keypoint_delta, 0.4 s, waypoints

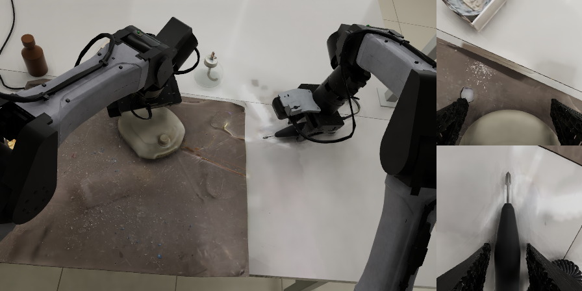R 286 683 453, -25 96 -9, -31 1 95, 44. L -52 679 486, -15 91 38, 94 1 35, 93. Camera 699, 14 86 50, 99 -16 0

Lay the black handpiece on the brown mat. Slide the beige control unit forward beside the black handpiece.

R501500500488501532508499468 L504498493504499503495499501
